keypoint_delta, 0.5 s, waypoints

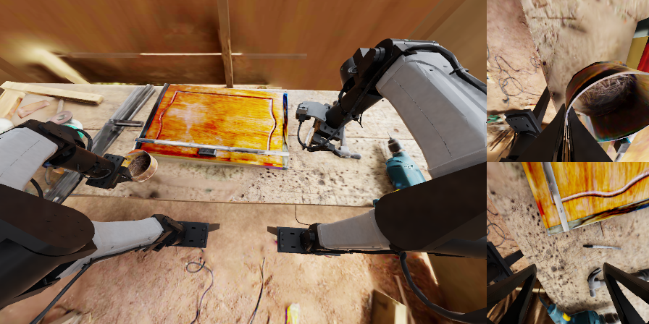R 231 388 258, -15 99 5, 37 1 93, 97. L -408 470 139, 2 100 -1, 20 1 98, 5. Camera 568, 0 92 40, 100 0 0

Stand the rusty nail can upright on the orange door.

R500500500499500496502500504 L567460647496500495498501505
